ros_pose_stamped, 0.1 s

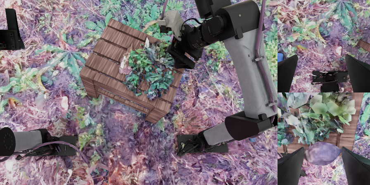R 267 -163 258, 10 47 -88, 94 -34 -8, 65. L 278 354 308, 49 0 -87, 1 -100 1, 87. Camera -19 10 850, 27 -6 -96, -2 -100 6
right_pose: {position: {x: 0.2668, y: -0.1632, z: 0.2577}, orientation: {x: -0.799, y: -0.547, z: -0.179, w: 0.174}}
right_gripper: {position: 0.0652}
left_pose: {position: {x: 0.2779, y: 0.3535, z: 0.3078}, orientation: {x: 0.967, y: 0.006, z: 0.255, w: 0.003}}
left_gripper: {position: 0.0870}

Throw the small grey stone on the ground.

right_pose: {position: {x: 0.2663, y: -0.1628, z: 0.2591}, orientation: {x: -0.797, y: -0.549, z: -0.181, w: 0.176}}
right_gripper: {position: 0.0240}
